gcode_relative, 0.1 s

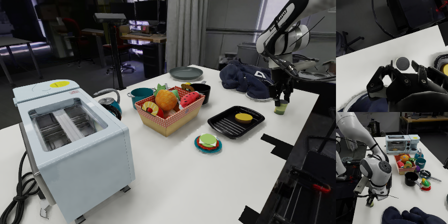R 343 -439 51, -35 13 -93, 34 94 0, 68. Camera 246 448 435, 59 -63 -51, -74 -68 -1

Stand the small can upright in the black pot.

G91 G1 X0.0 Y0.0 Z0.0 A0.0 B0.0 C0.0 S27.8
